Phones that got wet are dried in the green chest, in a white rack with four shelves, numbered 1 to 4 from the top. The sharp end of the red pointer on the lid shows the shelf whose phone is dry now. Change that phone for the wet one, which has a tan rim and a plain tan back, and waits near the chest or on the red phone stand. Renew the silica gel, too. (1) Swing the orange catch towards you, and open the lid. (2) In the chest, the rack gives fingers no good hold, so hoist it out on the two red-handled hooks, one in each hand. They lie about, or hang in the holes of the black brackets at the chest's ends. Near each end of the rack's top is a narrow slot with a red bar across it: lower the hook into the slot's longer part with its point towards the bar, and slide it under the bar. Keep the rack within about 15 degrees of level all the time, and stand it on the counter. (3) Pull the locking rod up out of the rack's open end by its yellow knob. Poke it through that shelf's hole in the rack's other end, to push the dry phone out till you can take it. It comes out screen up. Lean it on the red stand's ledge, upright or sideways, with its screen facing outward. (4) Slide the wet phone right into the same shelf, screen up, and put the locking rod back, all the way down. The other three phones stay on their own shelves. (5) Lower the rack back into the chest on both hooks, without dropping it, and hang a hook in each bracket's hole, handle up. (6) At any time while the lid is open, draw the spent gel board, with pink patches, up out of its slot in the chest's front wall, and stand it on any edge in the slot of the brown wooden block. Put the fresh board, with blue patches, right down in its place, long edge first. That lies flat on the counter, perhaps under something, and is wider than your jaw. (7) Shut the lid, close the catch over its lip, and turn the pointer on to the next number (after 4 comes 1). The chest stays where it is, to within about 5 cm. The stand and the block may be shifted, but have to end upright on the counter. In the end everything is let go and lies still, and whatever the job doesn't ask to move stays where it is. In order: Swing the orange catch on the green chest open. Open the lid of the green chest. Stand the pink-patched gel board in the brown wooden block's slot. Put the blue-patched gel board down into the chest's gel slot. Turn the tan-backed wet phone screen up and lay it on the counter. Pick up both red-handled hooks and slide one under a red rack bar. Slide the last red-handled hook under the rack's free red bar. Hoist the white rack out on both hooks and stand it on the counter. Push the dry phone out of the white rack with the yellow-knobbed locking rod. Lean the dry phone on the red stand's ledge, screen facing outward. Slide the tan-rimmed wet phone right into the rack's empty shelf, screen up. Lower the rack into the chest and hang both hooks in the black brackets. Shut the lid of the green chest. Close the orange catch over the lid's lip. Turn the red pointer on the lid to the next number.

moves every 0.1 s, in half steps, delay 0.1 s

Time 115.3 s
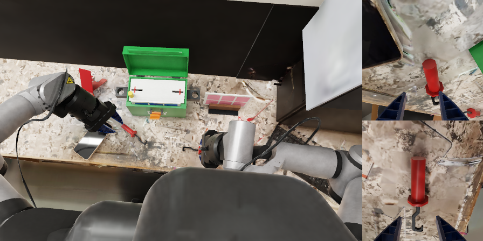C575 R519712278479597512493511401039e598630252 L444714300544587479568483571037e398616263

L508500503496490499500
L511500505496488499500
L511500505496488497500
L510498503496490497500
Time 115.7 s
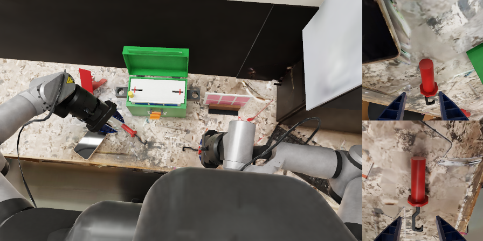C575 R519712278479597512493511401039e598630252 L446714300546586480562485577037e398617263

L506500501496492499500
L504500501
hold
hold
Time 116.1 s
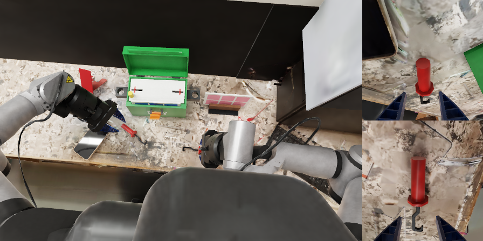C575 R519712278479597512493511401039e598630252 L447714301548586480559486580037e399618263

hold
R496510503496500499487 L508508497
R494518503494500497487 L513516494
R490520503494500497492 L513520494
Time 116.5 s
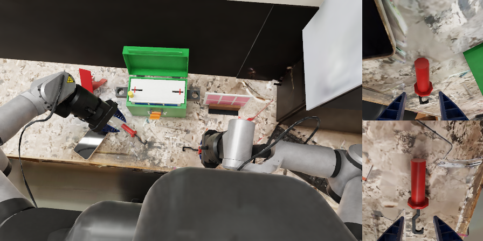C575 R519713279480597510493509401030e597630252 L448715301548585480558485580037e399618264

R492518503494500499500 L509518493
R494516503494502499500 L507518495
R494514503494502499500 L507516493502500500500
R494510501e488494516 L505512495
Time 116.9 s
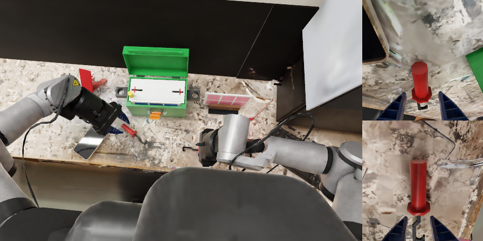C575 R518717279481598506492505400025e594631254 L450718300549585481558485580037e400620264

R494510503498500498500e492492513 L503510494e505496507
R496510501 L503512496e508496511
R496510499 L502510498
R498510498498500500500 L502508500
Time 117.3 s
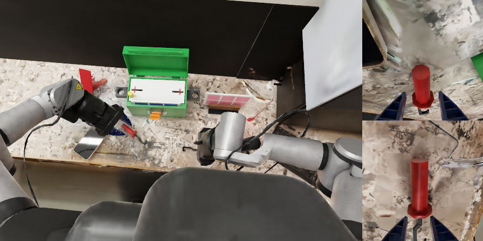C575 R517719280482598505492504400025e592631256 L451721299549585481558485580037e401620264

R496510499 L506508499
R496510497 L504508499
R495510495498498500500 L502508498
R497510496 L502508498
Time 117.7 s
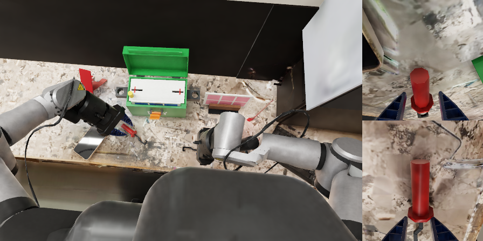C575 R517721280482598504492503400025e591632256 L452722299549585481558484580037e402621265

R496508497 L502508498
R496508497496500501500 L502508498
R496508497 L501508496e507496509
R498508500 L501508496e508494511
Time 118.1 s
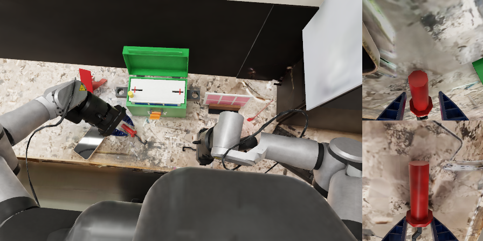C575 R516722280482598503492501400025e590632256 L453723299549585481558484580037e402622265

R496506499 L500506498
R496506499 L500506502
R496508497 L502506500
R496508497 L504506499
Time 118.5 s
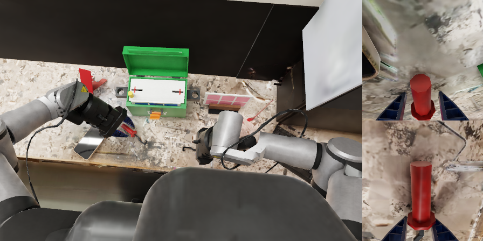C575 R516723280482598503492501400025e589633256 L454724298549585481558485580037e403621266

R497506496498500500474 L502504500500502498464
R497502496498500500474 L500502500500502498464
R497500496498500500488 L498500498500500500477
R497500496 L500500498500500500483
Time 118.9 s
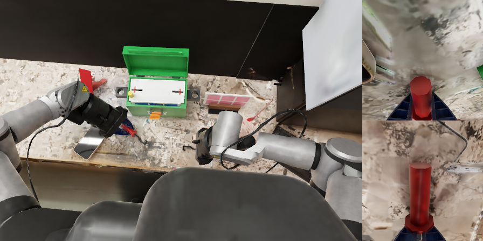C575 R516724280482598502492501400005e589633256 L454725298549585481559484579019e404622266

L498500498500500500483
L496502499500500502483
L498502500
hold
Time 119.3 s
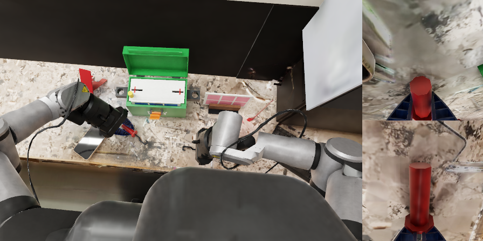C575 R516724280482598502492500400005e589633256 L454725298549585481558484580019e403622266

hold
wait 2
R497462496498508500496 L499464494
R493424493498516502496 L500428488
R488436498499516506496 L501434490504502497490
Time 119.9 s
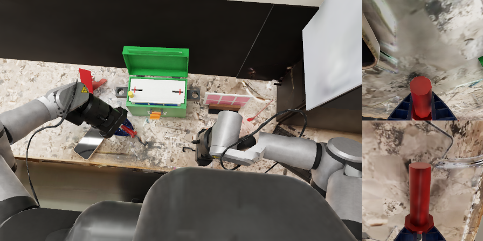C575 R515720278482598501487498401005e589632256 L454721297549585480558485580019e401619266

R490470497499514506496 L505460491505504495490
R495488493497516504496 L507472489505502495490
R495488491497516504496 L507472489506502497490e485466496
R497490494498512502496e507488505 L505478491e490468501
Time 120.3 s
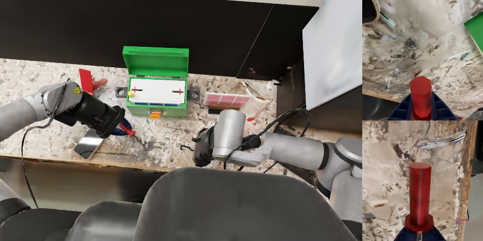C575 R513713277479598501476496403005e592631256 L455712295550585483559481578019e396611263

R495492493498516502496e507488505 L507478491507506495490
R493492491497520504496 L511476491511506492490
R491492489495520507496 L510474487511506492490
R495494495497514504496 L507482491507504495490
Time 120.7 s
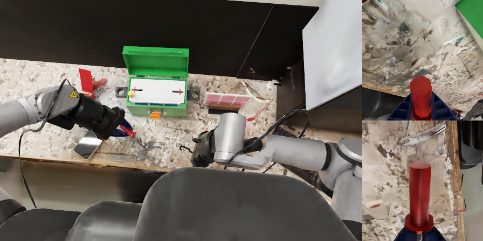C575 R512712275477597501464492407005e593630255 L457707293553584486561474575019e393606262

R493492493497520506496 L509486493513506492490
R490488487493530509496 L515484490521512489490e486480484
R489488481489534511496e516504482 L517484488522512487490e483482480
R490488485490534513496e517502480 L517486488522512487490
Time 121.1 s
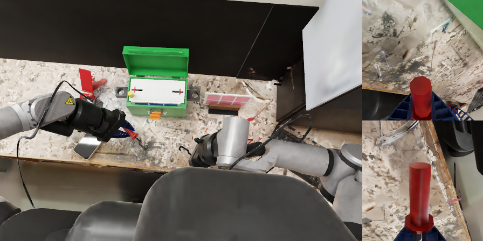C575 R510710273472596501448486416005e595632252 L460704292557582493564461566019e390604258

R492488489490532513496 L517486490522510487490
R494488489488532516496 L519484489522510487490
R495488493486532518496 L519484491522510487490
R497490492484532516496 L519484493522510487490
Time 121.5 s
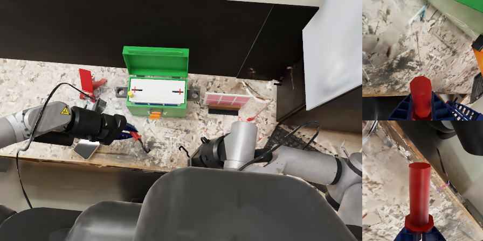C575 R509708270462593501432473432005e599633247 L463701291564576501565444552019e387603253

R499490496486530518496 L518482496522508487490
R499490496486530520496 L520482495522506487490
R504492497482530518496 L520482497524506487490
R502492498482530518496 L520480497524506487490
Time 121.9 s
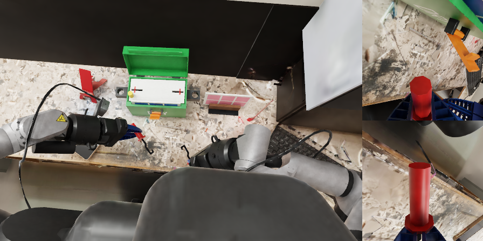C575 R508706269450587500424456451005e603634239 L468697290572569510562430536019e385604248

R504494503484528518496 L520480501523504489490
R506496501482526518496 L523480503523502489490
R509498505489518511496 L516486502515502492490
R509498505491516511496 L514486502513500492490
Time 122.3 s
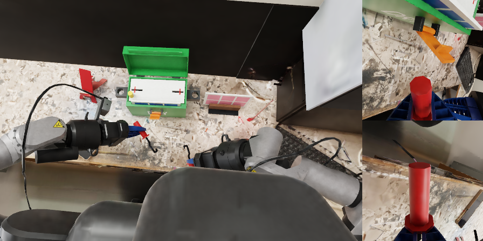C575 R508704269439580500424442472005e607633233 L471694291577561518558421521019e384607243

R504494503486518514496 L519480506519500491490
R507498505487516512496 L519482504515500492490
R507498507489516511496e505504477 L517482506515500492490
R507498505488516514496e505504475 L520480512517498494490
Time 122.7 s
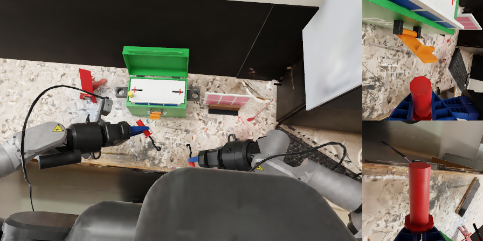C575 R509703269432574500427433485005e609633229 L474690292580555525554417511019e383610238

R507498507486516514496 L519480510517496494490
R509498509487516512496 L519478510517498494490
R509498509489514509496 L518480512515496494490
R509498505489514511496 L518480514516496496490
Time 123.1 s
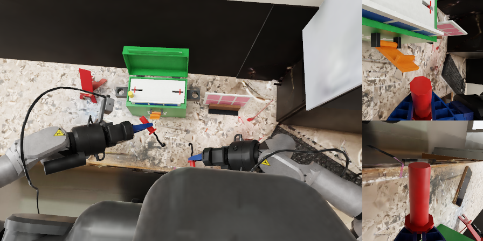C575 R509703270426567501433426500005e610633225 L478686295581548533551414501019e383614234

R507498507491512509496 L516482512512498496490
R509500505489510508496 L516482512510496499490
R507498507489510509496 L516480516512494500490
R507500507491512509496 L518478514512496498490
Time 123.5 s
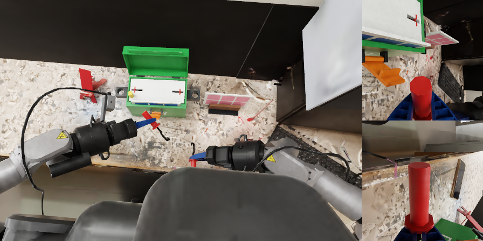C575 R510702270421561502439421511005e610633223 L481683298581544540550414494019e384616232

R505500505491512509496 L518478516512496498490
R503498504493508507496 L514484512510496499490
R505498505493508507496 L515484510510496501490
R505496505491510509496 L516482514510494503490
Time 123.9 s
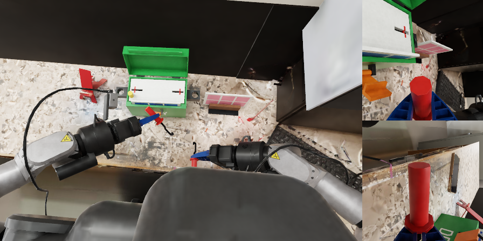C575 R511702271418556504445419519005e610634220 L484679301579540546550414489019e384618233

R507500505489510509496 L518480516512494502490
R507500505489510509496 L516480516512494502490
R505500505491508507496 L513484510508496501490
R505498505491508507496 L515484510508498503490
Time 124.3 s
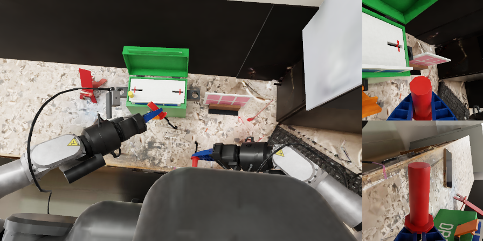C575 R512701272414551505452417529005e609635218 L486676305576538553552416485019e385618235

R505496507489510509496 L514482516511496505490
R505498507489510509496 L518480516511494505490
R505498505489510509496 L518480516511494507490
R504498503493508507495 L513486508506498503490
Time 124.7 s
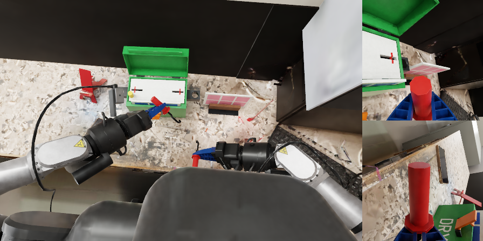C575 R513700273411546507460417538005e608637216 L489673308572537558556419481019e386617240

R504498503491508507495 L511486511507496505490
R505496505487510510495 L514486514509494509490
R507496507487512512495 L520480514511494511490
R507498505491510509495 L517484510507496507490
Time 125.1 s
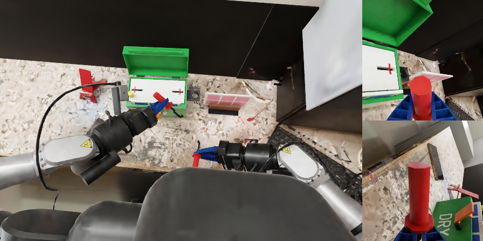C575 R513700274409540510468417547005e607638214 L491670311568537564561424479019e388616245

R507498507487512510495 L518484512507496509490
R507494509481514513495 L516484518512494515490
R507494507483512512495 L520482514510494513490
R509494509482514514495 L520486514510494515490
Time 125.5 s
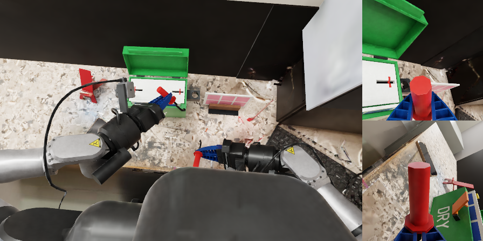C575 R515699275407534514480421557005e605640212 L494668314561538569569432477019e391618252

R510492513476518519495 L520486517513494519490
R512492513472520520495e481516478 L518488518511494519490
R512490513472520520495e483514478 L516490518511494519490
R512488515474520520495 L514498518511494521490
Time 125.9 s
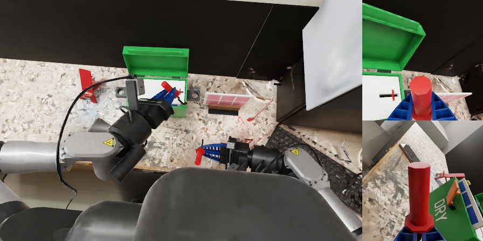C575 R516696277405524520498431572005e603642209 L496666318552540576579444475019e397621259

R512488515474520520496 L512502517511494521490
R512488515474520520495 L508506517509494523490
R512488513472518520495 L506510517509496523490
R512488513474516518495 L506510517509496523490
